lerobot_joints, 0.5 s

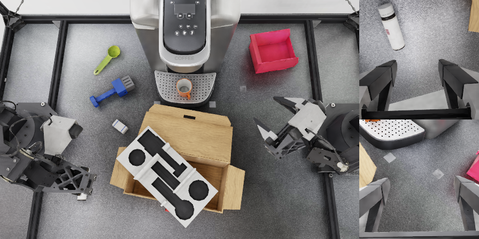R joints 35 -18 64 -71 68 119, 46 -202 150, 68 55 -49, 69 -70 18, 67. L joints -33 -25 47 -1 60 -110, -130 264 135, -7 -11 -99, -21 -97 12, 43. Camera -165 1 815, 27 2 -96, 1 -100 -2
{"right_j1.pos": 35.5, "right_j2.pos": -18.4, "right_j3.pos": 64.1, "right_j4.pos": -70.9, "right_j5.pos": 68.0, "right_j6.pos": 118.8, "right_grip.pos": 94, "left_j1.pos": -32.8, "left_j2.pos": -24.7, "left_j3.pos": 47.3, "left_j4.pos": -1.2, "left_j5.pos": 59.8, "left_j6.pos": -110.1, "left_grip.pos": 61}

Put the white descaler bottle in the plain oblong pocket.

{"right_j1.pos": 36.1, "right_j2.pos": -18.6, "right_j3.pos": 63.7, "right_j4.pos": -71.0, "right_j5.pos": 68.0, "right_j6.pos": 131.2, "right_grip.pos": 95, "left_j1.pos": -37.9, "left_j2.pos": -20.3, "left_j3.pos": 52.4, "left_j4.pos": -1.5, "left_j5.pos": 54.8, "left_j6.pos": -121.1, "left_grip.pos": 62}
